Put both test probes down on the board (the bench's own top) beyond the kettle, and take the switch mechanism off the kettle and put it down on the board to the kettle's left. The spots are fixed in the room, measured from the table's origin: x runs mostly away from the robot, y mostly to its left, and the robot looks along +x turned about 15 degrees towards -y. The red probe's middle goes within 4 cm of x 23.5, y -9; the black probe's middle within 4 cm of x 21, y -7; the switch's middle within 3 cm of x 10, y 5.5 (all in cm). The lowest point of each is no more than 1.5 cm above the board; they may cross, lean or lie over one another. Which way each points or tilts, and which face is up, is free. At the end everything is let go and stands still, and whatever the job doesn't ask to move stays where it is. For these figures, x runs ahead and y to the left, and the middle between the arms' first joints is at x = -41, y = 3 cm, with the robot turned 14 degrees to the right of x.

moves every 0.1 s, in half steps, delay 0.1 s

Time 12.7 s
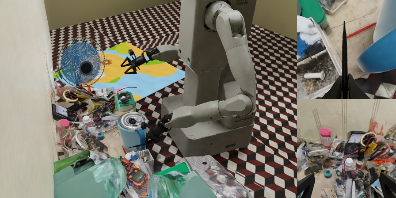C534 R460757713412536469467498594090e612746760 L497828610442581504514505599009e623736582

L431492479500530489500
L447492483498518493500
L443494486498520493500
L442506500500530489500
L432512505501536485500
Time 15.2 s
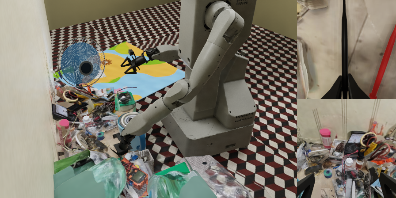C534 R460757713412536469467498594090e612746760 L456860616471594516582516555009e552735610

L505518508
L504518508499502502500
L503518510
L505518510
L505512510500500500514
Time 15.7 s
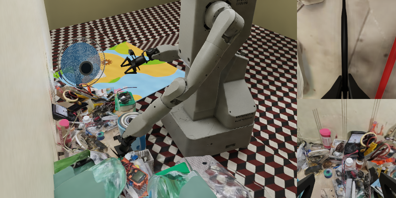C534 R460757713412536469467498594090e612746760 L457864615469594515582518555009e550736616

L503504510498500499512
L500500500500500500507
L500500500
L499500496
hold
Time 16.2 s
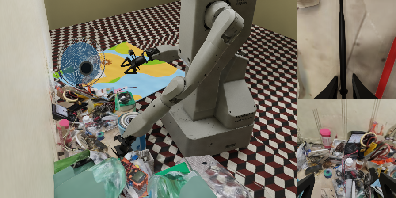C534 R460757713412536469467498594090e612746760 L457865617469594515582518555020e549736618

hold
L498486495
L498472495
L507462486502500488516
L520462480504500476516
L528472482503498474509
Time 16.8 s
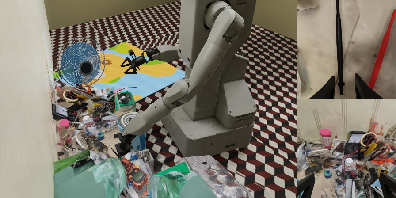C534 R460757713412536469467498594090e612746760 L460861617477596516583511555031e552735610

L516476485501496479500
L515488493500496483500
L516498502500496489500
L512502507498496493500
L512504507500496494500
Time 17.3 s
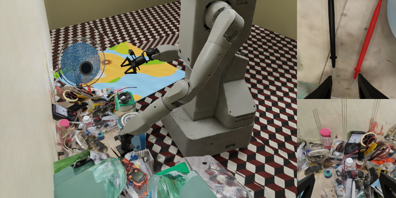C534 R460757713412536469467498594090e612746760 L466858612492599514582498558035e552733605

L512508507500496494500
L514508507500496494500
L514508507500496494500
L514506507500496494500
L508504507
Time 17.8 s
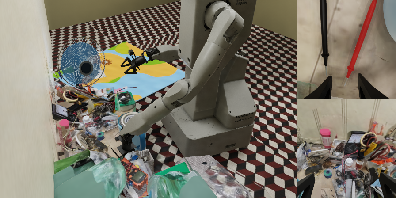C534 R460757713412536469467498594090e612746760 L469859612497599513579494561035e552733606

L502502507
L500502506
L500500506
L500500506
L500500506
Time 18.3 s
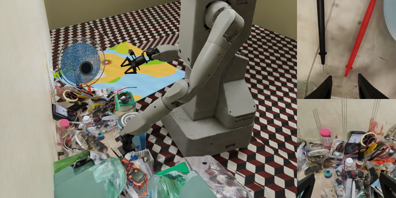C534 R460757713412536469467498594090e612746760 L469860612498599513579494561035e552734607

hold
L499500504
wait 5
L498512506499498502500
L497522514496498505500
L498518516
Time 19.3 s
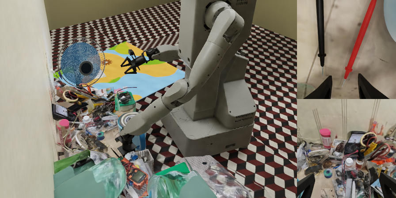C534 R460757713412536469467498594090e612746760 L469862611496599511578496562035e551734609

L503514516
L498512506
L497510497
L496506499
L497500503500500500495
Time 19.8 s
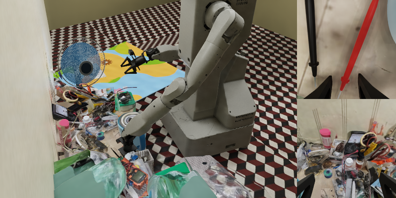C534 R460757713412536469467498594090e612746760 L470865614496599512578496562035e549735615

L497498503500500500495
L496498499500500500492
L496498499500500500492
L496498501500500500492
L498498499500500500492
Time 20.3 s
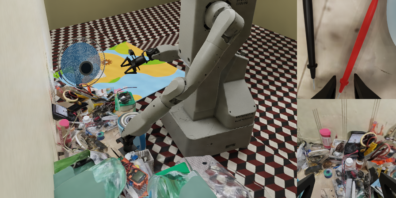C534 R460757713412536469467498594090e612746760 L470865615497599512578495562022e549735616

L498498499499500502492
L499498497500500500492
L500500500500500500494
L501502496500498500495
L498500499500500500495
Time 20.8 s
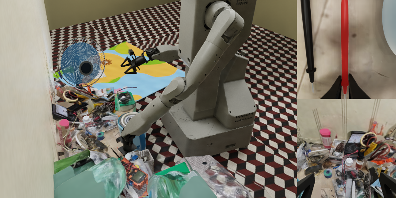C534 R460757713412536469467498594090e612746760 L469865616496599513578495562009e549735616

L500500500500500500495
L501500496500500500495
L499484497500500500506
L499466496
L501474492
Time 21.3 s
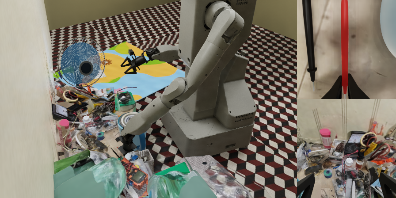C534 R460757713412536469467498594090e612746760 L469862617497599513579495561009e550735613

L503492486
L503502491
L498500506
L498500510
L497498508
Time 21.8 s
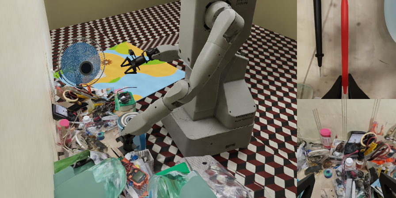C534 R460757713412536469467498594090e612746760 L470861613497599512578495562009e552734607

L498500506
hold
hold
hold
hold
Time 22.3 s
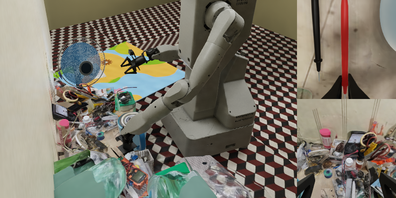C534 R460757713412536469467498594090e612746760 L469861615496599512578495562009e552734608

hold
L476488496499508508500
L452478491499518515500
L437480492494518523500
L433482491490514526500
L461492503494508517500
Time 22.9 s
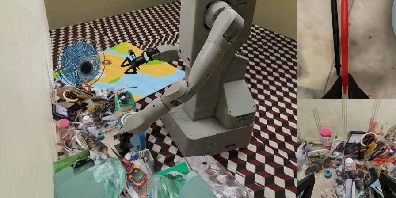C534 R460757713412536469467498594090e612746760 L460858613485598511584507554009e550733608

L474502507494506517500
L473508503491506524500
L488510504494506517500
L504520506495504509500
L501522504494502511500
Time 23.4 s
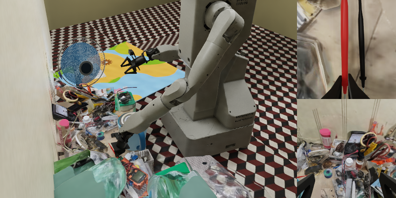C534 R460757713412536469467498594090e612746760 L452858613468595506584525549009e550734610

L496520505496502511500
L501520509497502508500
L502514505
L505514504497502501500
L503514503
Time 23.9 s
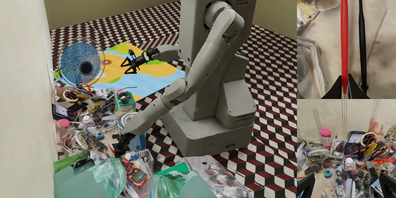C534 R460757713412536469467498594090e612746760 L451861614462592504582532547009e550735615

L504518501497500503500
L502512505
L505508510500502500514
L504506506501502498510
L502502501501500498506
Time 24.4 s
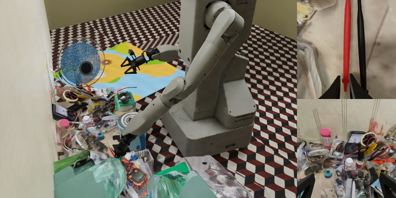C534 R460757713412536469467498594090e612746760 L451864614460592503582534547019e549736619

hold
hold
hold
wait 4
L500488500
L498474499
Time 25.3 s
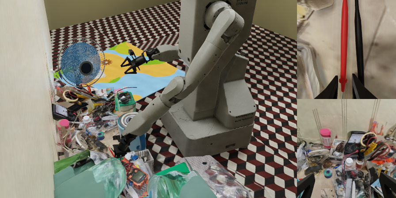C534 R460757713412536469467498594090e612746760 L451863615462592503582533547019e549735616

L496452494504500495500
L499440478507494486500
L491416471515492482500
L478394473521490482500
L484380486520492486533
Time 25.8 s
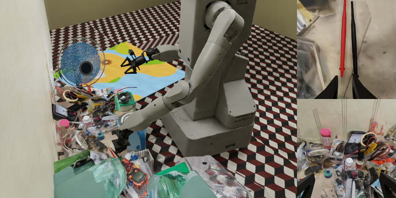C534 R460757713412536469467498594090e612746760 L453848615475596513584515553019e554731599

L498380495518494492533
L517386511517498495519
L529396515512496496500
L537402526510496495500
L539404540510496497500
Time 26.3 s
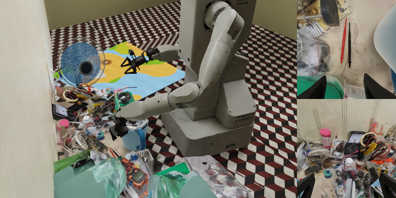C534 R460757713412536469467498594090e612746760 L455822618480595523582503557051e561724581

L544416550508496501500
L549432563508494501500
L553460564508494501500
L552478562506496502500
L547486558506496502500
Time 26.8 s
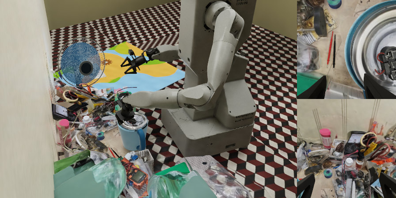C534 R460757713412536469467498594090e612746760 L464803631478593528579500562051e571722573

L532492539
L525494530503498503500
L519498524e512502496
L520496522501496503500e510498495
L521498525
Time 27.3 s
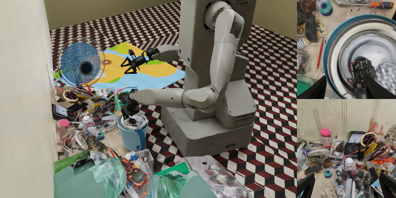C534 R460757713412536469467498594090e612746760 L471802641475592530577500564051e577725573

L512496519
L508498514501498503500
L510500512
L512500515e502496494
L512500515502498501500e498492493
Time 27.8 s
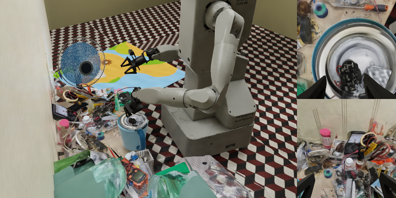C534 R460757713412536469467498594090e612746760 L474801646473591531576501564051e578726573

L507496509
L497492501
L494494498
L495496496
L495496496
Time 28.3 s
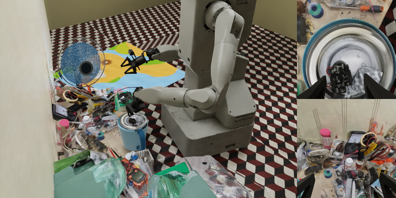C534 R460757713412536469467498594090e612746760 L477802648474591531576500565051e579725573

L496496499
L496498499
hold
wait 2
L499514497496486494500
L498530493491472490500
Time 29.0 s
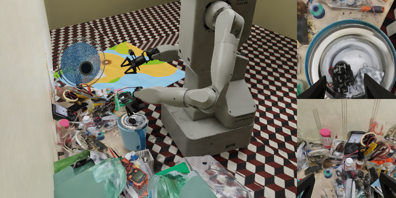C534 R460757713412536469467498594090e612746760 L476801646473592529575501566051e578726573

L501546504493474489500
L516562527498482487500e473508520
L511542517499490491500
L485514499
L479506499
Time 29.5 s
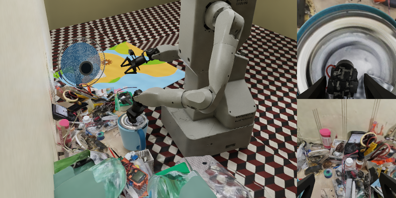C534 R460757713412536469467498594090e612746760 L476811647476595520562499578051e576729578

L492510504500500500495e481488495
L500510500500500500495e486488493
L497498501502502501492
L491494497499500502492
L496496501500500500492
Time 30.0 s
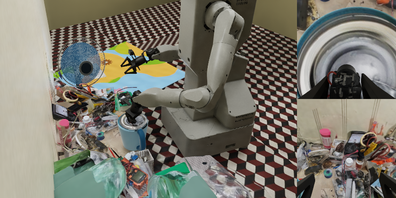C534 R460757713412536469467498594090e612746760 L475813647475595520562500578042e574728578

L501500503500500500492
L502502501500500500492
L502502501500500500492
L502502501500500500495
L502502501500500500495
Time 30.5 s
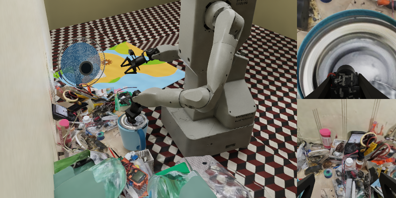C534 R460757713412536469467498594090e612746760 L474812647475595520562500579036e573727577

L496476492500500500506
L492452482
L490460486
L488480485e491480484
L499498496e491488490
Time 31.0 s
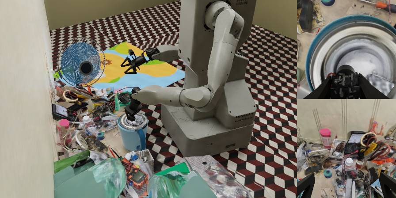C534 R460757713412536469467498594090e612746760 L473806645474595520562500578036e573725575

hold
L496496499
hold
L491494471504506495500
L487490442505510491500
L470482408501510492500
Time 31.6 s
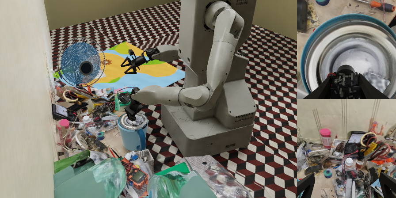C534 R460757713412536469467498594090e612746760 L475806646480595525565494575036e571722573

L466480419e462434458
L470494431500506494500e455436471
L480508439505514487500
L467512426502514488500
L474508444498508493500
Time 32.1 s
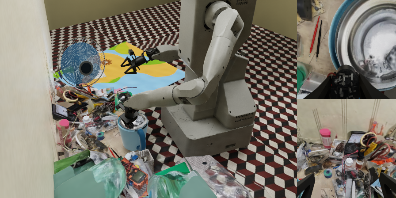C534 R460757713412536469467498594090e612746760 L471809625494595529572484568036e561709566

L476522459498508493500
L486546474500512487500
L487564472499514485500
L487540478499508491500e477528539
L488542487498508493500e484538545
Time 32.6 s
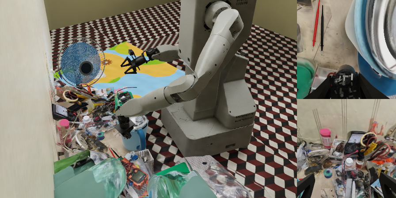C534 R460757713412536469467498594090e612746760 L467819615505596528576478561036e552708573

L494558498502512490500
L506586483497514486500
L508562503500510489500
L498554510498510493500e483544570
L499562508498512493500e480552589
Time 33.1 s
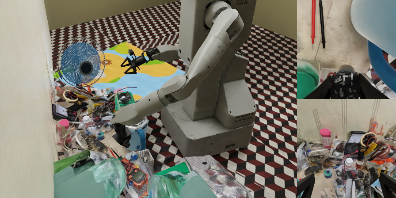C534 R460757713412536469467498594090e612746760 L467831612515595527579472554036e546715585

L503582503494512494500
L520566516499510491500
L524558522494502494500
L527558520491494495500
L529556515491494495500
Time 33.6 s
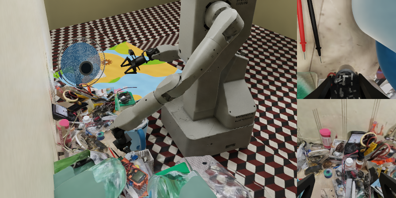C534 R460757713412536469467498594090e612746760 L468846614521595522580471552036e541725605

L541552511492488493500
L545544516492486493500
L538534518494486494500e520526522
L529528508495488496500e517522523
L528528506495490496500
